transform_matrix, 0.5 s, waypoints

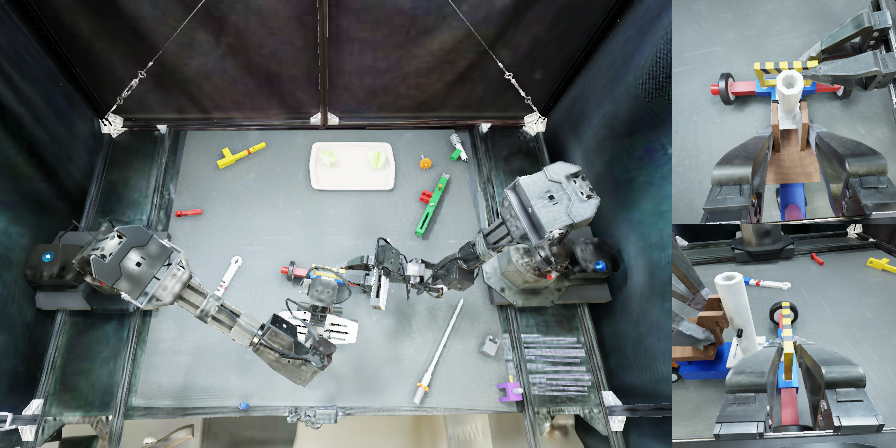R -27 -34 78, 17 95 -25, 98 -18 -2, 8. L -100 6 91, 70 -11 -71, -16 -99 -1, 31. Camera -319 -5 974, 41 -2 -91, -2 -100 2
right matrix: 0.060 0.983 0.171 -0.027 0.247 -0.181 0.952 -0.034 0.967 -0.015 -0.254 0.078; gripper: 0.008
left matrix: 0.700 -0.163 0.695 -0.100 -0.121 -0.987 -0.110 0.006 0.704 -0.007 -0.710 0.091; gripper: 0.031

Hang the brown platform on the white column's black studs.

right matrix: 0.059 0.983 0.172 -0.026 0.248 -0.181 0.952 -0.034 0.967 -0.014 -0.255 0.078; gripper: 0.000
left matrix: 0.698 -0.165 0.697 -0.084 -0.121 -0.986 -0.112 0.002 0.706 -0.006 -0.708 0.090; gripper: 0.000
